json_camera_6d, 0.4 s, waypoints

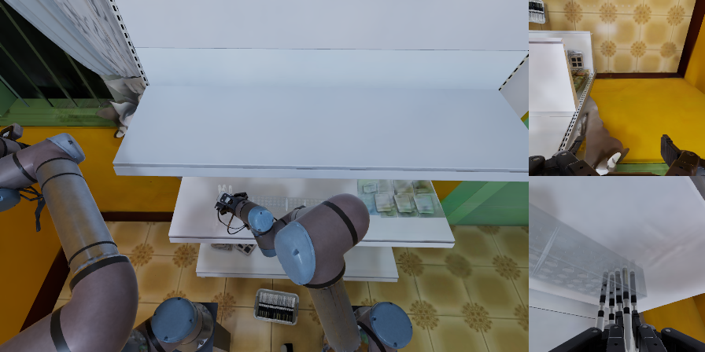R -159 97 1151, -50 -15 85, -78 51 -37, 13. L -628 -32 847, 2 11 99, -100 -3 2, 88. Camera 1656, -2 -57 -82
{"right": {"position": [-0.159, 0.097, 1.151], "rotation": [0.374, 0.849, 0.374, -0.779, 0.506, -0.369], "gripper": 0.013}, "left": {"position": [-0.628, -0.032, 0.847], "rotation": [-0.028, 0.993, -0.111, -0.999, -0.026, 0.021], "gripper": 0.088}}

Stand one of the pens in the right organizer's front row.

{"right": {"position": [-0.156, 0.065, 1.102], "rotation": [0.376, 0.849, 0.373, -0.779, 0.507, -0.368], "gripper": 0.000}, "left": {"position": [-0.628, -0.032, 0.847], "rotation": [-0.028, 0.993, -0.111, -0.999, -0.026, 0.021], "gripper": 0.088}}
